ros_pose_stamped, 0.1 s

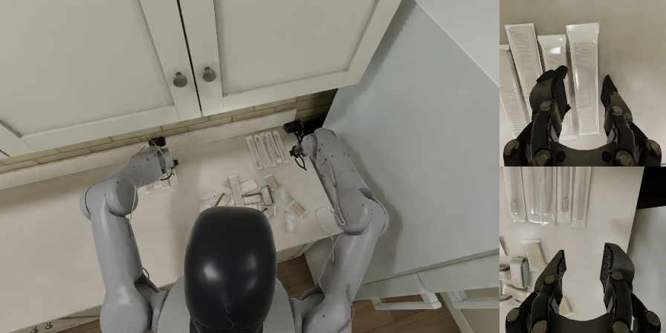R 630 -234 132, 38 17 -91, 41 -91 0, 44. L 587 342 23, 39 12 -91, 30 -95 0, 38. Camera 22 -35 1120, 47 0 -88, 5 -100 2
right_pose: {position: {x: 0.6300, y: -0.2337, z: 0.1317}, orientation: {x: -0.955, y: -0.205, z: -0.211, w: 0.044}}
right_gripper: {position: 0.0439}
left_pose: {position: {x: 0.5865, y: 0.3416, z: 0.0232}, orientation: {x: -0.967, y: -0.150, z: -0.205, w: 0.032}}
left_gripper: {position: 0.0382}

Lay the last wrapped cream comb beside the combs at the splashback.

right_pose: {position: {x: 0.6301, y: -0.2339, z: 0.1317}, orientation: {x: -0.955, y: -0.204, z: -0.210, w: 0.045}}
right_gripper: {position: 0.0444}
left_pose: {position: {x: 0.5818, y: 0.3396, z: 0.0592}, orientation: {x: -0.967, y: -0.147, z: -0.204, w: 0.031}}
left_gripper: {position: 0.0473}
